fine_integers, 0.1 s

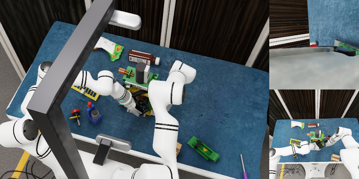R 468 -140 156, 87 -1 -50, -50 1 -87, 17, tips -14 81 137, -25 116 136, -27 81 80, -45 84 77, -63 89 72. L 446 -56 135, 89 -44 -13, -15 -1 -99, 18, tips 11 84 137, 24 119 137, 30 85 81, 49 88 78, 67 93 74. Camera -295 -242 1502, 47 16 -87, 31 -95 0
46810,-14008,15638,-15702,15976,-9233,1675,-1367,8130,13740,-2511,11583,13613,-2725,8062,8033,-4521,8413,7691,-6319,8859,7180,44584,-5611,13455,-10997,16301,-14992,1755,1082,8360,13717,2436,11899,13661,3044,8528,8106,4880,8837,7847,6653,9321,7398

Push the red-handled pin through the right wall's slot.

46840,-13825,15544,-15709,15976,-9233,0,-1371,8091,13759,-2512,11593,13617,-2722,8063,8027,-4520,8413,7688,-6316,8859,7174,44582,-5615,13458,-10990,16298,-14979,0,1081,8342,13727,2436,11898,13660,3044,8528,8106,4878,8837,7840,6653,9321,7398
